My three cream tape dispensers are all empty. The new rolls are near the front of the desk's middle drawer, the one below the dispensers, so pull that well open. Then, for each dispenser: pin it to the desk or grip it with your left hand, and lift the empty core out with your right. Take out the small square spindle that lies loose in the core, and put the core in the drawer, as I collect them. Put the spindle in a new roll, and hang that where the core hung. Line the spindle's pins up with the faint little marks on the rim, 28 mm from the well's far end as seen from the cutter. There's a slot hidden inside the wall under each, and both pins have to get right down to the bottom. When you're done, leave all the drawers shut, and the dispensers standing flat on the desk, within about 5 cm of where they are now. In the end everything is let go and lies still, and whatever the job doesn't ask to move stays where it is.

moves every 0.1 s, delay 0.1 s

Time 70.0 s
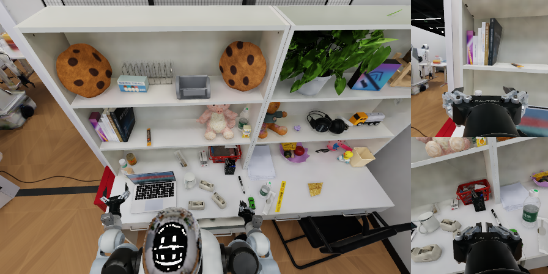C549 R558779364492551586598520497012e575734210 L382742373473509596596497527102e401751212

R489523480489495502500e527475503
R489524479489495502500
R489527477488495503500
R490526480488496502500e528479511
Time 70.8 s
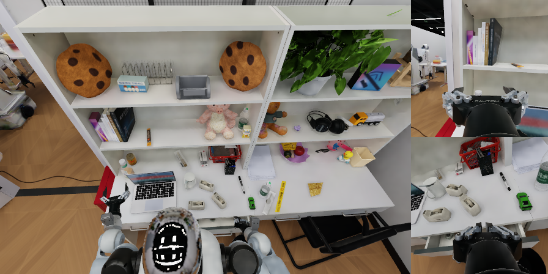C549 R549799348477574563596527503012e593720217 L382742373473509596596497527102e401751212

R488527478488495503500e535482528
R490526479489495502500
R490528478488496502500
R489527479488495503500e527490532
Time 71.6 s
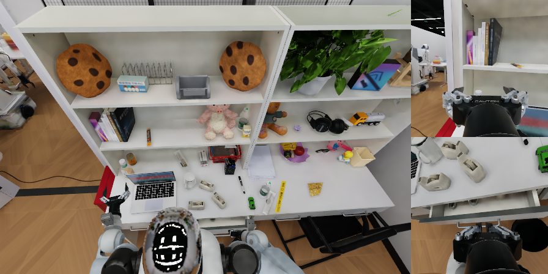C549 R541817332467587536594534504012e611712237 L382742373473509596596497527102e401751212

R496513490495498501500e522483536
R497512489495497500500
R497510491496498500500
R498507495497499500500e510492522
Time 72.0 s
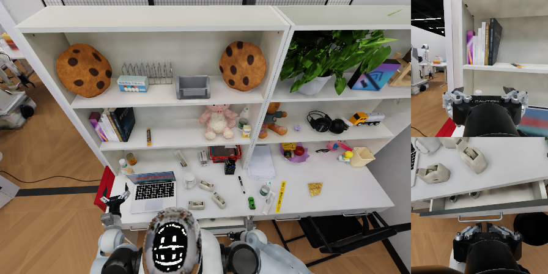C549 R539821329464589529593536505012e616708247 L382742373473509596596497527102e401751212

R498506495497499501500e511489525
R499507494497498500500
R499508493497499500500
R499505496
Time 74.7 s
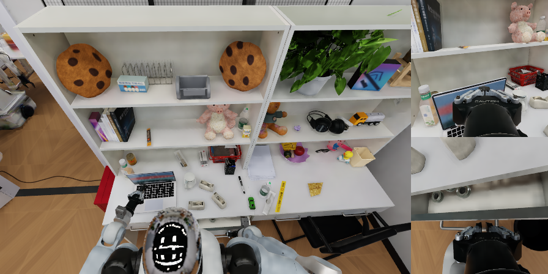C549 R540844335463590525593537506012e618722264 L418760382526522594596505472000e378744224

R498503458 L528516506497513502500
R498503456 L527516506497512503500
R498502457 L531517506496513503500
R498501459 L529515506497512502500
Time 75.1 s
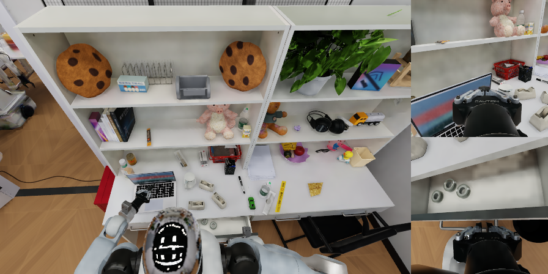C549 R541844322463590525593536506012e621713266 L430766385542527587589506455000e370744234

R498502471 L528515506497512502500
R497502484 L531517506496513502500
R498500495 L528515507497512502500
R498500498 L528516507497513502500
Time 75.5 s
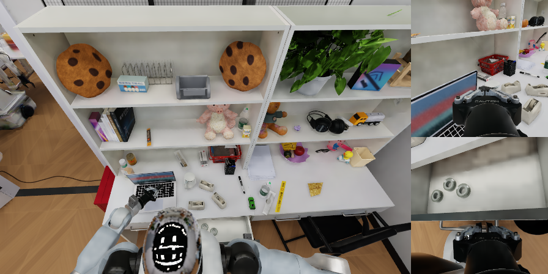C549 R541845314463590523593536506012e621709267 L442771387556532576579506439000e364746248

R498500498 L530518507497514503500
R498500498 L526516507497512503500
R498500498 L527516506496512502500
R499500498 L531516507496513502500
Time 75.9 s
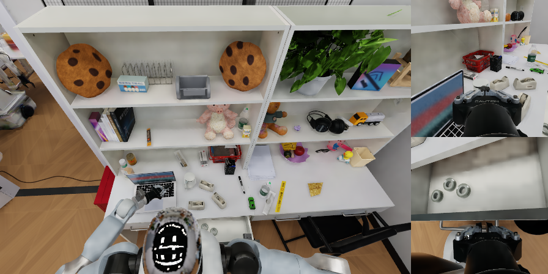C549 R541845314463590523593536506012e621709267 L454778390568537563566505425000e363749262

R499500498 L528515508497511502500
L528515507497512502500
L528516506497513502500
L525514508498511502500
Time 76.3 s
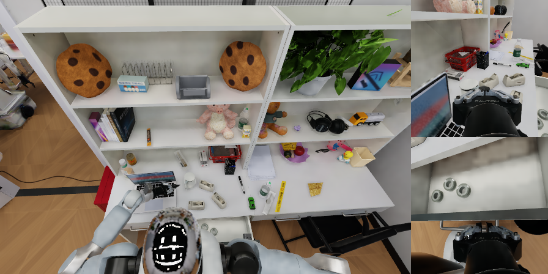C549 R541845314463590523593537506012e621709267 L466784392577542548551503414000e366755276

L515510506498506501500
L513508504498505501500
L513508503498506501500
L514507503499506501500
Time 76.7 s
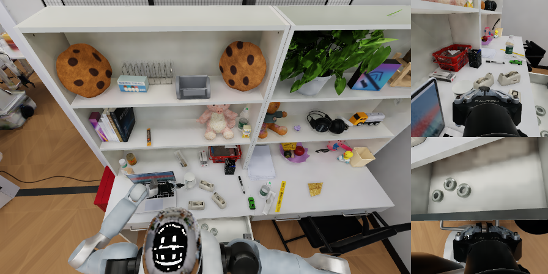C549 R541844313463590523593537506012e621709267 L473787394581544538542502409000e370757286

L510507504499504501500
L509505503499504501500
L507504502499503501500
L507503502499503501500
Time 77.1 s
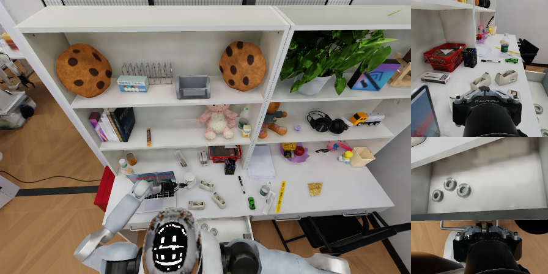C549 R541844313463590523593537506012e621709267 L477790395583546532536501407000e372758292

L507504501499503500500
L507503502500503500500
L505503501e500497508
L503501501e498496506
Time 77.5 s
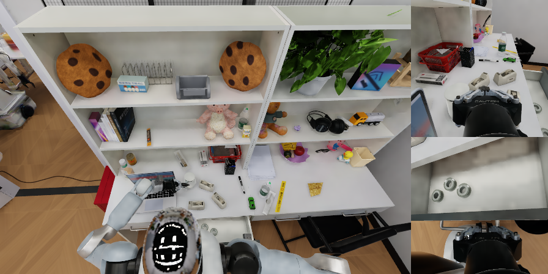C549 R541844313463590523593537506012e621709267 L480791396584546529532500405000e374759295

hold
hold
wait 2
R500485500499499500500 L508501498499500501500
R500470500 L516502496
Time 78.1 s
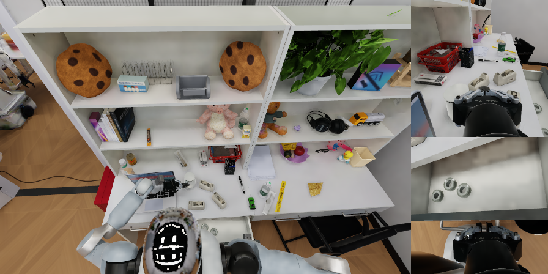C549 R541844313463590522593537506012e622708269 L480791396584547528532500405000e373758297

R499472503500498500500 L517501495
R498471504498497500500 L514502495
R499466504496498500500 L513503496500501501500
R498461504495496500500 L517503494
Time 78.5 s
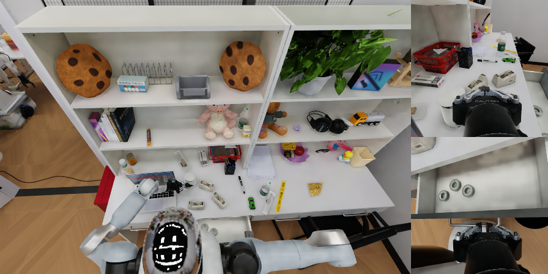C549 R541833312463591518593537505012e622692288 L486792395583548528532500405000e375760298

R498475503497497500500 L512501496
R498481519501495498500 L512501496500500501500
R498481531502493497500 L514502496
R497478540504491496500 L518501494e504500507
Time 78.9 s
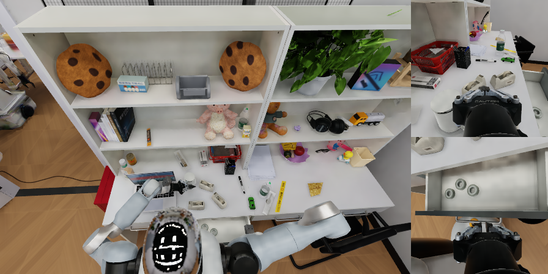C549 R541823313464593510593536508012e617677305 L491793394583549528532500405000e378761299

R497482542505491496500 L516502495499501501500e503499508
R496485544505491496500 L515503494
R497487547505491496500 L516501495
R499491535505495497500 L511501496
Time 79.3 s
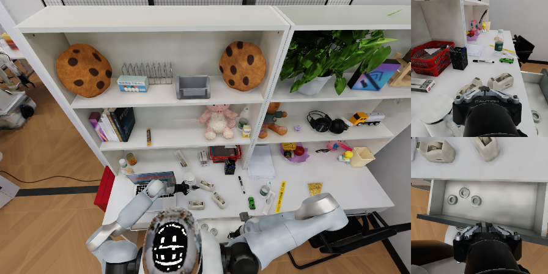C549 R540817326468594508593530521012e613671310 L497794392583550527531500405000e380762301

R499491533505495497500 L511502496500500501500
R498489536504493496500 L513503496
R498486546505491496500 L518502493500501501500e505500508
R499490533504494497500 L511501496e501497508
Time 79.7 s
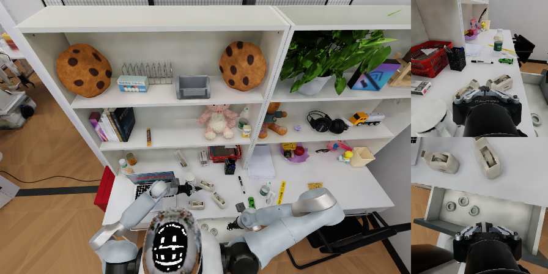C549 R540814337472596509592524530012e611668314 L502795391582550527531500405000e382763302

R499489532505493497518 L511501496
R498486534505490495518e491490511 L514502496499500501500
R498483542506489494513 L517502494
R497482542506489495500 L517502495500501501500
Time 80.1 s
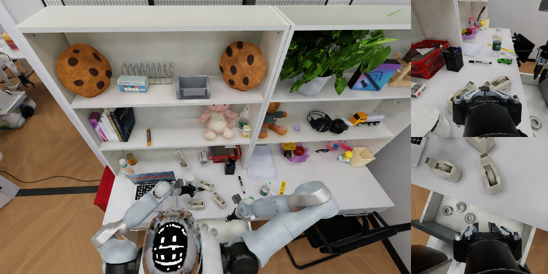C549 R539810348477597510589517542027e606664319 L507796390582552526531500405000e384763305

R498481540506489495500 L516505495e505499509
R498481538506490495500 L515505495e504498509
R497486528505494497500 L508504497
R497489524504495497500 L506504499
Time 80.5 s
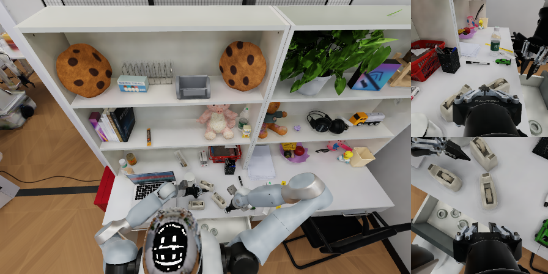C549 R539804360482598512584509554029e600659324 L512797388581552526530500405000e386763307

R498489522504494497500 L505505500
R497488524504494498500 L505507499
R498490520503496499500e486487507 L504506499e499496506
R498491518503497499500e485486508 L503505499e498495507
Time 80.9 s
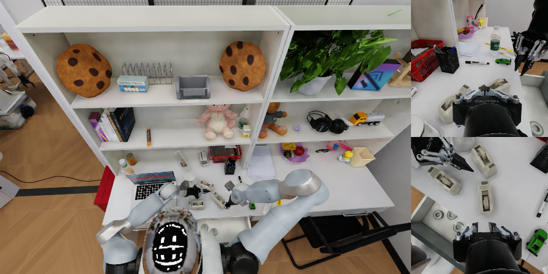C549 R538802365485598513580504560029e597656327 L514799388581552526530500405000e387764308

R499492515503497498500 L502504500
R498493514503498499500 L502504500
R497492514503497499500 L502503499
R497492514503497499500e489490504 L502503499
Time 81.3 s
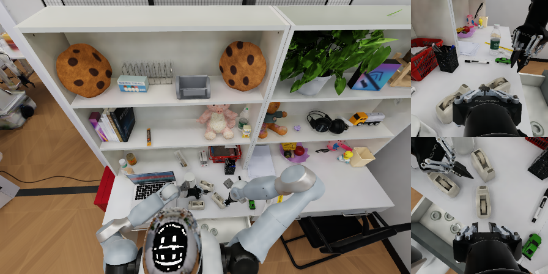C549 R539800369487598514578502563029e592652329 L515801388581552526530500405000e386763310

R497492514503498500500e488490504 L502503500e498495506
R498494510 L502502499e498495506
R499496508
R498497507
